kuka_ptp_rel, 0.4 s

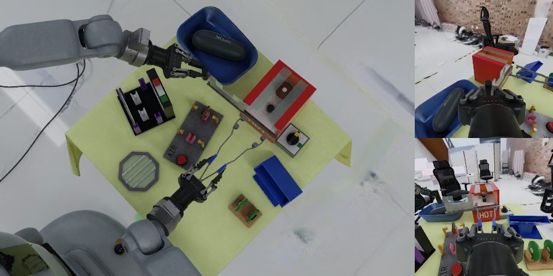R joints -2 53 -84 112 78 26 74, 535 -86 128, 93 5 -37, 2 -99 -10, 44. L joints 0 -39 54 -76 -67 17 23, 681 113 181, 54 -66 -53, -77 -63 0, 19. Camera 361 -228 1448, 15 16 -98, 72 -69 0

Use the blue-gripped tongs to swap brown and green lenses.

R: PTP_REL {A1 -3.43, A2 -1.14, A3 -0.96, A4 -2.50, A5 -9.60, A6 -1.93, A7 -0.81}
R: GRIP(41.9)
L: GRIP(12.7)
